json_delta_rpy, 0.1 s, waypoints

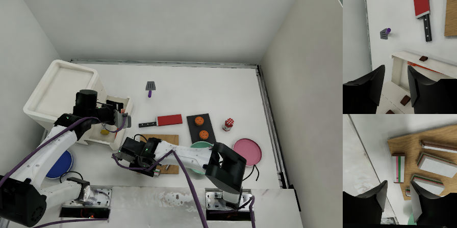R 119 38 79, 4 23 -97, 98 -21 -1, 40. L 328 166 203, 48 -64 -60, -77 1 -64, 42. Camera -89 -42 963, 47 0 -88, 3 -100 2

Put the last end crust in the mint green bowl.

{"right": {"position": {"x": 0.3, "y": 11.4, "z": 1.3}, "rotation": {"roll": 1.1, "pitch": -0.5, "yaw": -0.3}, "grip": 0.44}, "left": {"position": {"x": -0.4, "y": -0.3, "z": 0.1}, "rotation": {"roll": 0.0, "pitch": -0.3, "yaw": 0.2}}}
